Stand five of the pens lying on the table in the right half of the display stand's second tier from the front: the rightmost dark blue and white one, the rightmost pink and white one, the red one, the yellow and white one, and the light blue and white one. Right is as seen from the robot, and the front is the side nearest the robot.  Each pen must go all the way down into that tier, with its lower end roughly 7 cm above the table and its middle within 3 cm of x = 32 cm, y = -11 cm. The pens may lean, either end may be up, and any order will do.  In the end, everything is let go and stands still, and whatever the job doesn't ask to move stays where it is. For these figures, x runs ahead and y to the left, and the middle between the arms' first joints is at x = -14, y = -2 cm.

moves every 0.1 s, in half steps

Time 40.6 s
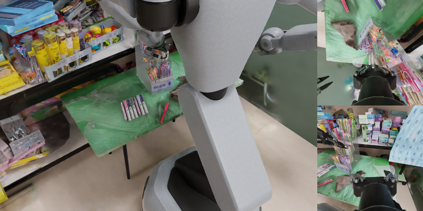C544 R572689543441556558568496573090e664604437 L508689544520571567410486542011e436568469

L500502500500500500513
L500500500500500500511
hold
hold
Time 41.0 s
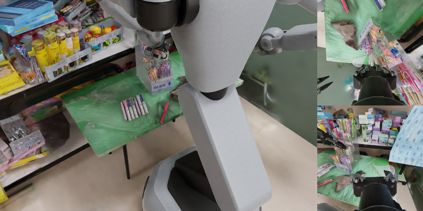C544 R572689543441556558568496573090e664604437 L508689544520571567410486542022e436567469

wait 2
L501478487
L500458474
L515444448500508500500
L530444427498516501500
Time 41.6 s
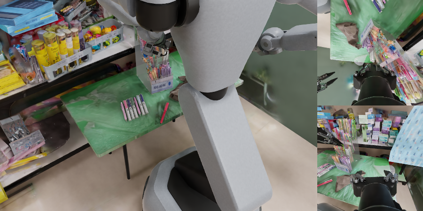C544 R572689543441556558568496573090e664604437 L510681538522571567412485545022e432563465

L522468445487478469500e456512447
L508490479475438437500e442570429
L505500496472422423500
L507496501474420424500
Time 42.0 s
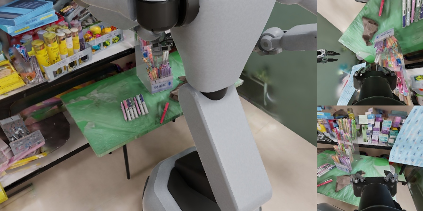C544 R572689543441556558568496573090e664604437 L511679533525572565405530503022e424573453

L505496502474420424500
L508498499474422424500
L504498500472420425500
L504498500472420425500
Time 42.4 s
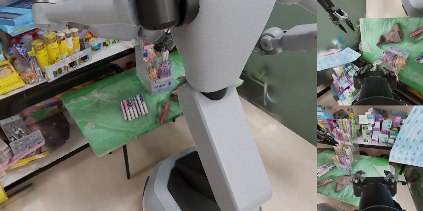C544 R572689543441556558568496573090e664604437 L512678533526572565449567446022e420590438

L499514483480448443500
L492534462488476462500e494556409
L483548451488484468500e494544409
L483550451489482470500
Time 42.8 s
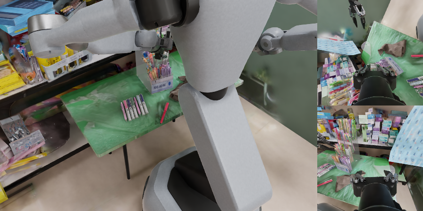C544 R572689543441556558568496573090e664604437 L511683527533569564480571433022e419601424

L483548451490480472500
L489550448488478472500
L487550449487476475500
L491548447489478474500
